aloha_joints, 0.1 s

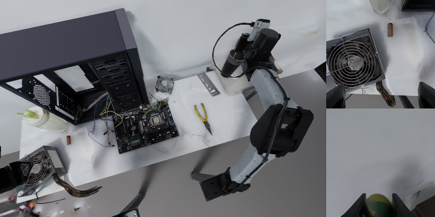R joints -28 118 96 6 0 0, 552 -542 260, 85 -45 -27, -47 -88 -1, 26. L joints 40 90 95 -73 17 36, 299 434 251, 46 -1 -89, 0 -100 1, 74. Camera 149 -10 771, 35 -12 -93, -33 -95 0
[0.692, 1.577, 1.661, -1.277, 0.302, 0.630, 0.75, -0.488, 2.052, 1.674, 0.104, 0.000, 0.004, 0.27]

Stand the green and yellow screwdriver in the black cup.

[0.692, 1.577, 1.661, -1.277, 0.302, 0.630, 0.76, -0.492, 2.044, 1.506, 0.259, -0.013, 0.005, 0.15]
